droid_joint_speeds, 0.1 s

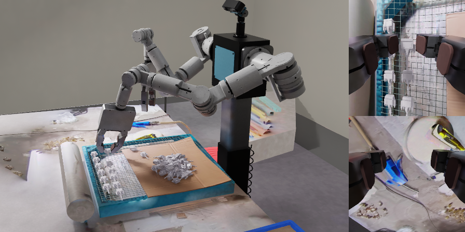R joints 154 -108 -63 -99 121 -142 -11, 364 -435 163, 3 0 -100, 65 76 2, 101. L joints -152 -105 143 -48 -46 74 45, 700 -26 105, 20 -40 -90, -97 3 -23, 35. Camera 983 1742 928, -32 -88 -34, -94 34 0

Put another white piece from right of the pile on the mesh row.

[0.00, 0.00, 0.00, 0.00, 0.00, 0.00, 0.00, 0.00, 0.04, 0.05, -0.03, 0.08, -0.03, -0.10, 0.12, 0.66]
